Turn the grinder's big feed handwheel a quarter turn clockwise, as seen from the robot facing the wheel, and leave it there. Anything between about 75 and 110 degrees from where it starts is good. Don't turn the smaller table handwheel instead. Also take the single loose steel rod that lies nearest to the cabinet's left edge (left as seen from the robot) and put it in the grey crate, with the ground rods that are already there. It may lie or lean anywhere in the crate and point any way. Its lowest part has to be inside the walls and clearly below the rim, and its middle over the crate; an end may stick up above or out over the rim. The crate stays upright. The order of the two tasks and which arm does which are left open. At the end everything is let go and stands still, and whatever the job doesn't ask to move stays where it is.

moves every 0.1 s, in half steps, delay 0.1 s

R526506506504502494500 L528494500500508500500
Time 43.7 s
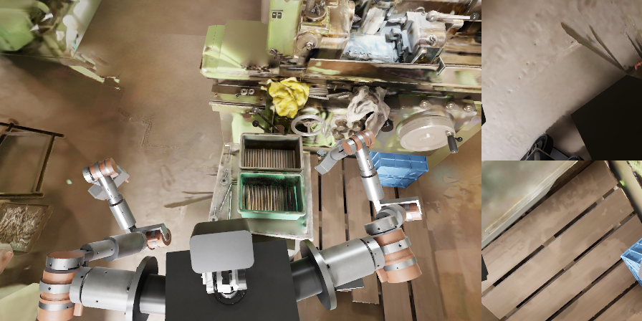C562 R590798400495595530568481571072e637775332 L365801374495597525569486571072e406782309

R555512512509504489500 L562490499502518500500
R591518519516506479500 L596486500504530500494
R614524525520508474500 L618482499502536498494e524508476
R629528522520510472500 L630478500502538498494e518508479
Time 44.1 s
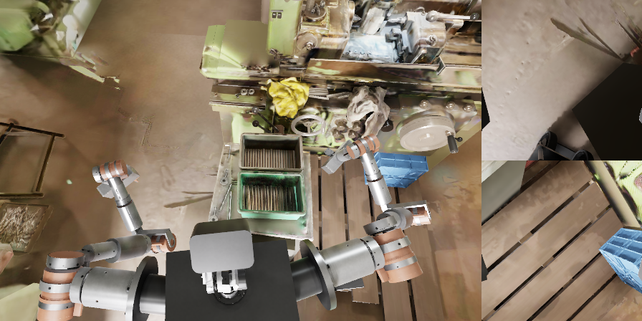C562 R606801405509591541567465565072e645773326 L383797374499596527580485557067e411782307

R631528522520510472500 L629478498504540502495
R633526521522510470500e567476435 L635478499504540500494
R635524515523510468500e561474435 L635478497504542498495e519500493
R636514507523510466500 L633478497504540500494e502502502
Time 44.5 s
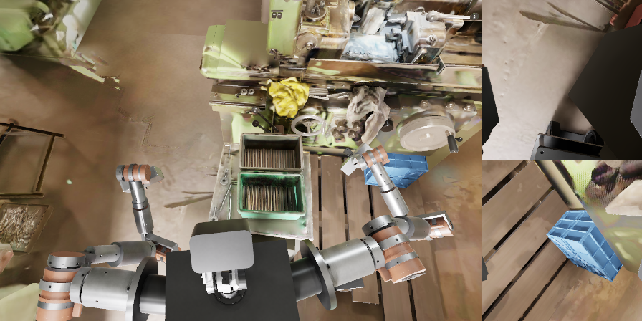C562 R638805411534575557560436548072e658770310 L414792374507595530595484527057e416782305

R636506503525512466500 L629478498504540502495
R635494493527512464500 L633476497504542500494
R632484482527512462500 L631476496502540500495e504486528
R625472472527512462500 L629476496502540500494e501482536
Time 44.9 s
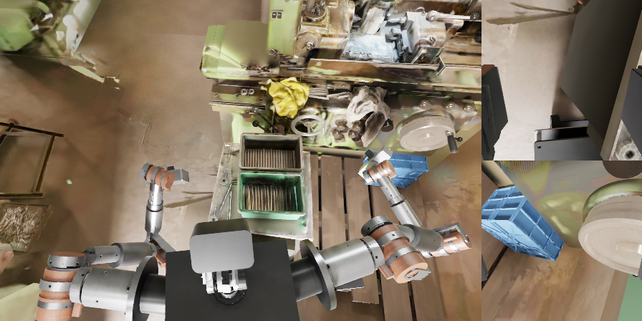C562 R664802411555551566545415528072e664768297 L439788374514595528599485501050e418780308

R623460464529514462500 L629474496504540500495
R613460463527512464500 L623476496504538500494
R603462462525510466500 L619478495504536500495e506468547
R577474470518508475500 L591482497502528500500e498470544
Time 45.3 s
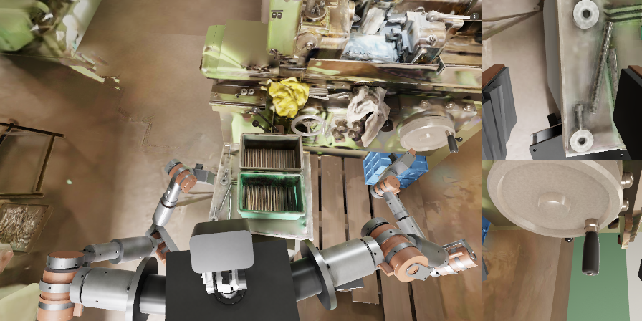C562 R688792404571518568522402503072e664769284 L466783373521594525595486473042e420775315

R550484480509506483500 L564486497502520502500
R525492490505504490500 L532492497502510500500
R508502497 L510496497e495496508
L504498496e493498507
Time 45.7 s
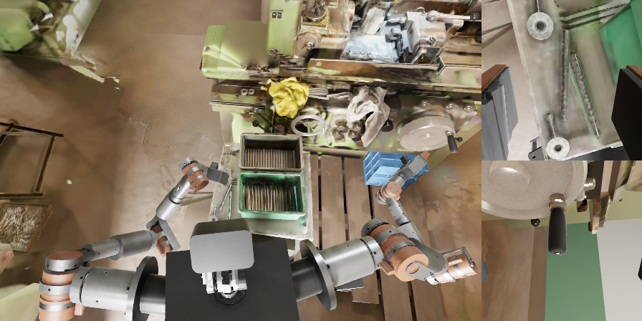C562 R695790402574509566514401498072e663770280 L473782374523594525593487465042e420771320

L502498496
L504500496
L504500496
hold
R528506506498500496500 L503526490498500502494
R553512512498500494500 L505554482498500502494
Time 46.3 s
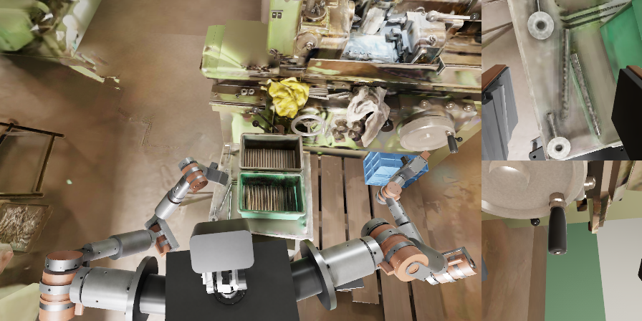C562 R698792403574509566513401498072e663769281 L474785372523594525593487465038e416774319

R585518519499500490492 L504590472496502504492e447538482
R610524525497500484492 L505616466496502504493e431542478
R614524525497502484493 L501620466496502506491
R610524525497502486494 L503618462496502506493
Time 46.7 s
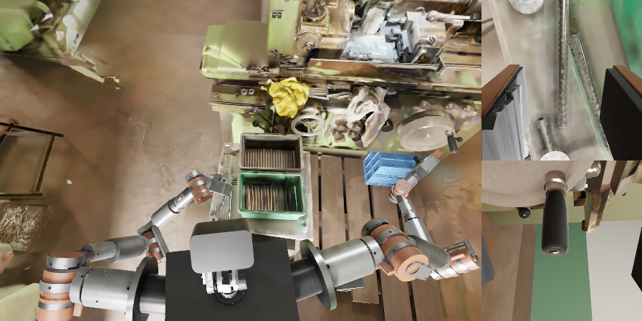C562 R722797408575501566502400500062e665767287 L476808366521595522592488464026e408780314

R583516519499502488500 L502588470496502502495e462524477
R555512512499502492500 L500560478e466512493
R527506508 L499530492
R506500502 L498508498
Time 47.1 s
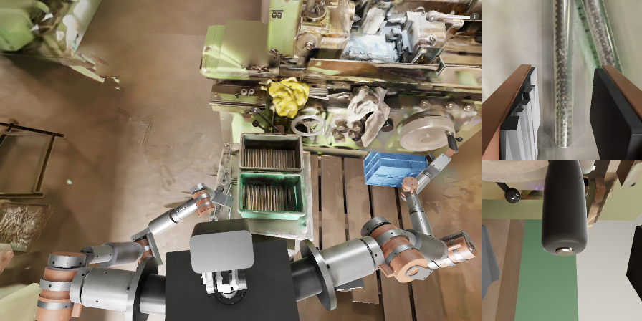C562 R732799410576498565497400500061e665767293 L476819362521596520592488463022e403784310

hold
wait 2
R511498513500500500494 L500514500
R522498524500500500494 L500530500
R528498530500500500494 L500528498
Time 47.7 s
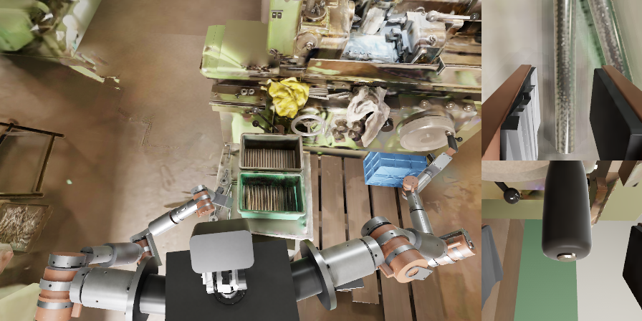C562 R735799413575498566497400501055e665767297 L476822363521596520592488464022e402785309

R527496534502500500495 L498522498
R528500530502500504494 L498512498500498502493
R528506524502500506495 L500504500500498502493e493496511
R529514512501502510495 L502500500500500500494e491496513
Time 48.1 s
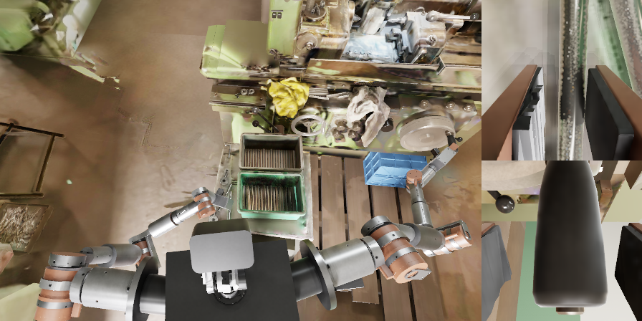C562 R740800419575499566500400499049e665766303 L476825362520596520593488464016e401785309

R526522506501502514495
R522522502503500516500
R520524500503500518500 L500502500
R520526498501500518500 L500502500500500500487
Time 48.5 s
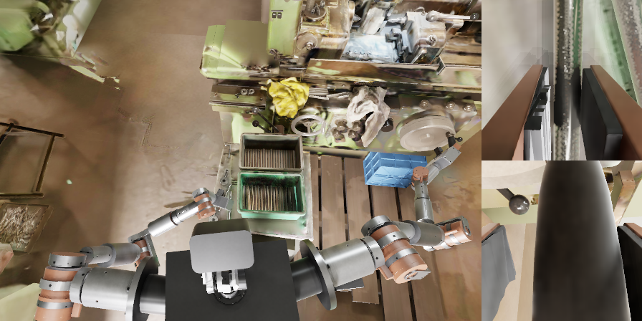C562 R745805420575509566515401497045e665765307 L476825362520596520593488464013e400785310

R518528497503500518500 L500500500500500500487
R516528497503500518500 L498476500500500500488
R514528497502500520500 L498454502
R512530497502500520500 L498424504
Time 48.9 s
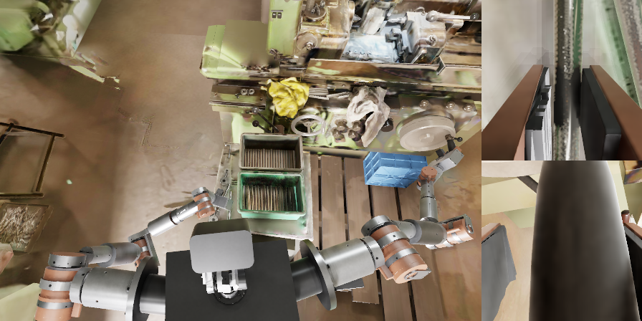C562 R748811420573518566528404496045e667763308 L475821362519596520593489464012e402783312

R512530499501500518500 L494402506
R508530499501500518500 L513392519493480493490
R506530498503500518500 L530390528485462489490
R504532500503500518500 L553394540479444482490e574432552
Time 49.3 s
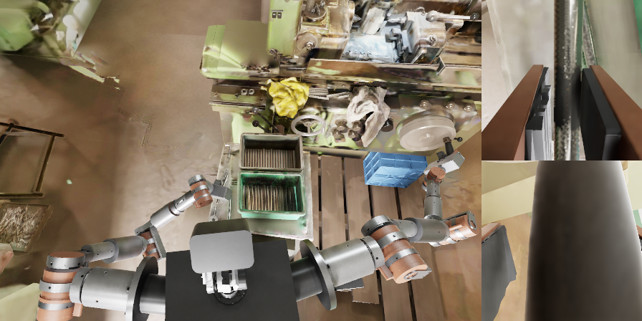C562 R750818419569528567541409495045e668760310 L477798365520596517596483479012e411775319

R502532500502502520500 L568404548474430480490e565420559
R496532500502500520500 L574412556474426480490
R492530501502500520500 L578418558472422478490
R492530501503500518500 L575432562470422480490e504400579
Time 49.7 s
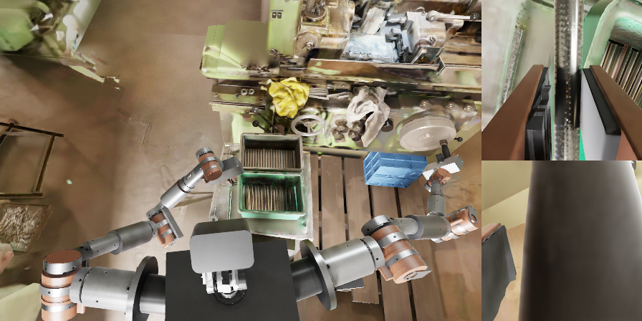C562 R749826419564537567556417493045e669757313 L493780376529595510586470542012e423758332

R490530503503500518500 L577444566472422480490e500398570
R488530501502500520500 L575456570472422480490
R486526503500500520500 L576466572470422480490
R484524503501500518500 L573474564471428482490e507398541
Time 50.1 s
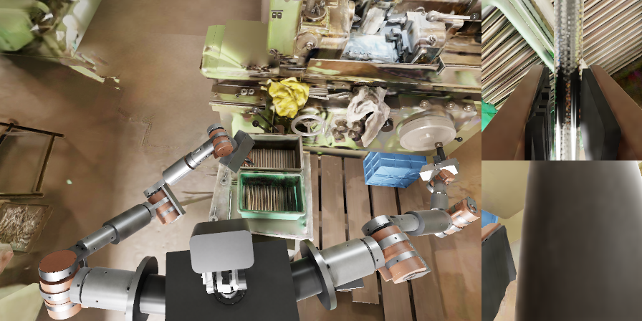C562 R746833419557546568568427492045e670753317 L511771391540591508538476589012e425737344

R482522505503500518500 L565476563475432484490e509392533
R484522503503500516500 L546482548483450489490
R486518505501500514500 L530488530489468493490
R492508503501500508500 L515492515494484496490
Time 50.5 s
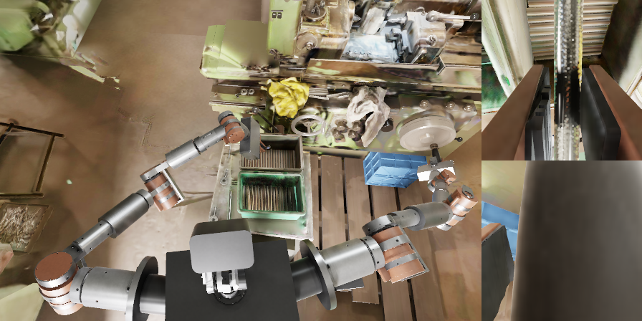C562 R742838420551552569577437490045e670749322 L522766402546588512497489599012e427721349

R498498504 L500498506
hold
hold
hold
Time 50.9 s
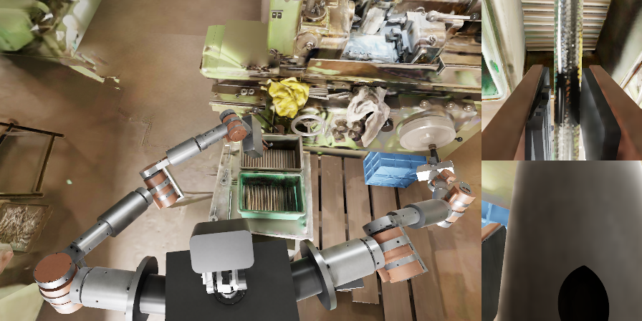C562 R742838420551552569578438490045e671748321 L523766402546588512496489599012e427719349

R491488493498500500506 L500522500
R481474486500500500506 L500544500
R471464482500498500510 L498568500
R470462468498498500508 L500584500
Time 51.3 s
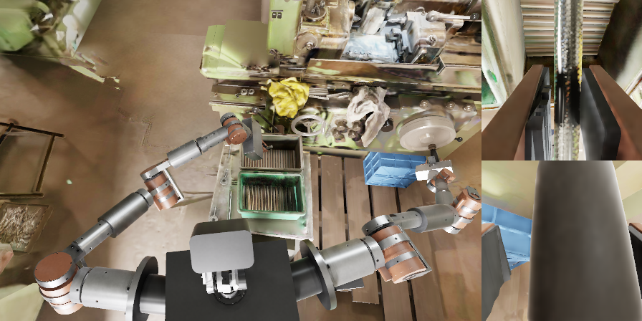C562 R738833418551552569578438490056e676744314 L523774402546588512496488599012e427723348

R461460467498498498508 L498590498
R457460464498498498506 L498590498
R455464466498498500505 L498576496
R456466470 L496560498
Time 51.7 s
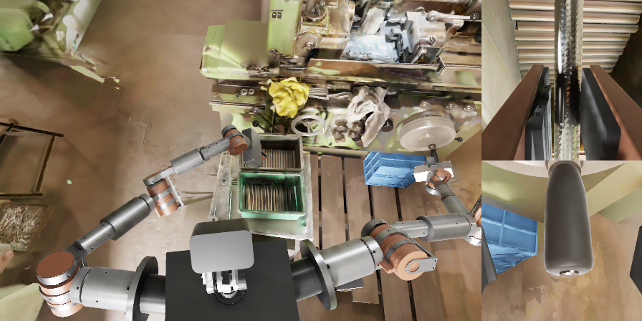C562 R729824412551552569578438489066e684735304 L522793402546588512496489599012e427729346

R466478475 L498542500
R476488478e505506460 L498528500
R489492489e500516470 L500514500
R500498496
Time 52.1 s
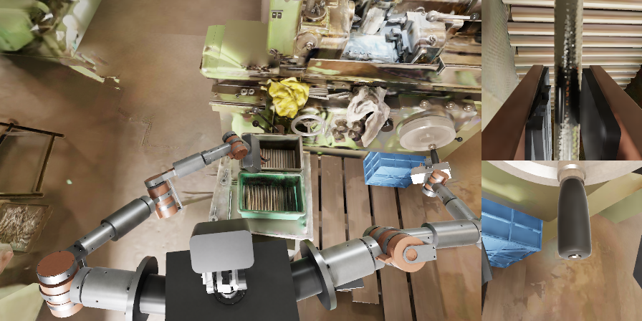C562 R723820408550553569578438491067e687731299 L522799402546588512496488599012e428731346

hold
hold
L500500500500500500514
L500500500500500500512
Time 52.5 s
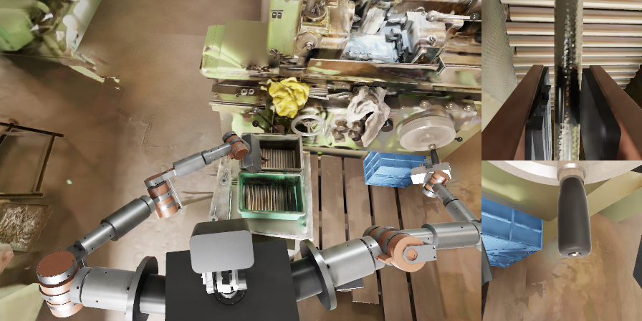C562 R723820408550552569578438491067e687731298 L522799402546588512496488599020e428731346

hold
hold
hold
hold
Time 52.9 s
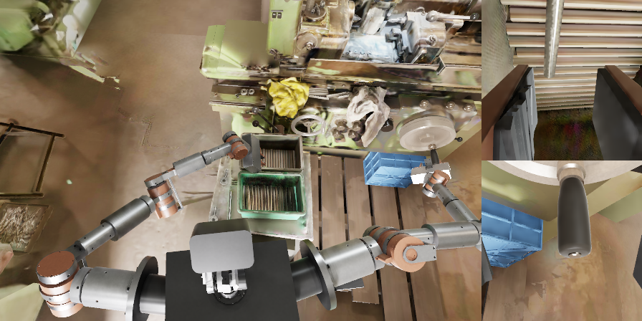C562 R723820408550552569578438491067e687731298 L522799402546588512496488599024e427731346

L498480500
L494460498
L490436497500500500506
L488418499500500500506e487494507
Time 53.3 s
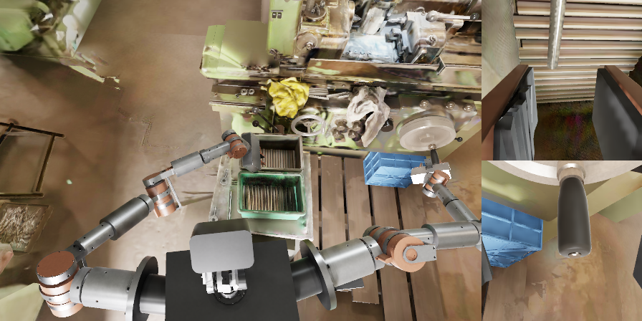C562 R723820408550552569578438491067e687731298 L520789401545589512497489599029e425729347

L488418501500500500505e494496504
L492422497
L494438500
L496458502
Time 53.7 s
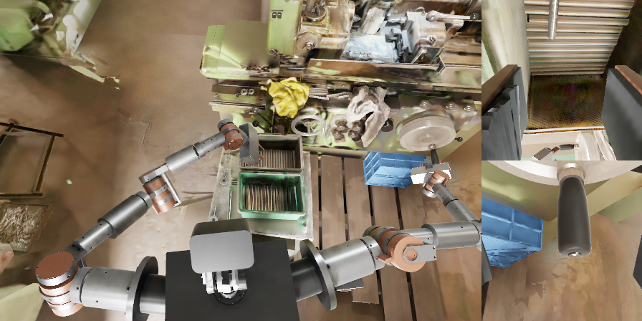C562 R723820408550552569578438491067e687731298 L519775401545588512497489599033e424727349

L498480500
L500494500
hold
hold
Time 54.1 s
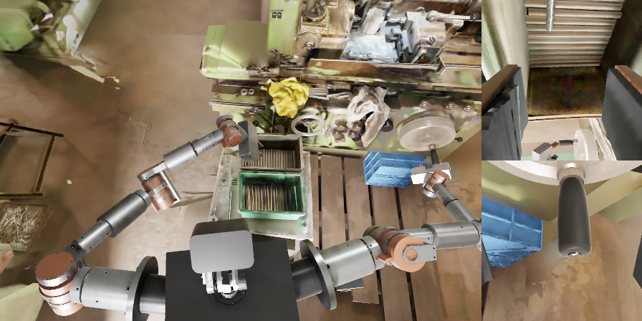C562 R723820408550552569578438491067e687731298 L519773401545588511496489599033e423725350

hold
hold
hold
hold
